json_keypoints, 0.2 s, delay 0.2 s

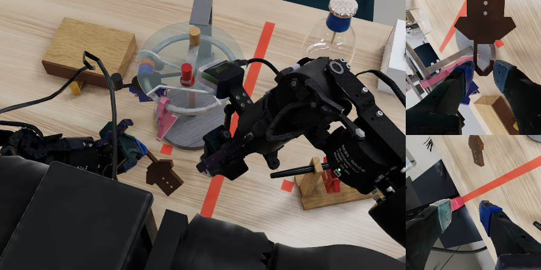R 208 -9 198, -16 46 -87, 80 -45 -38, 27. L 225 116 105, 55 -47 -70, -47 52 -72, 21. Camera -49 -77 800, 43 14 -89, 31 -95 0
{"right": {"points": [226.6, -64.1, 302.3, 189.0, 2.0, 206.6, 226.7, -19.2, 188.7]}, "left": {"points": [158.9, 171.7, 188.3, 214.8, 126.4, 90.1, 234.2, 105.0, 119.8]}}

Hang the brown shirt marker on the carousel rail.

{"right": {"points": [226.8, -64.3, 302.6, 189.6, 1.7, 206.7, 226.6, -19.1, 189.1]}, "left": {"points": [168.0, 152.9, 226.5, 228.2, 91.1, 142.5, 232.2, 78.2, 157.3]}}
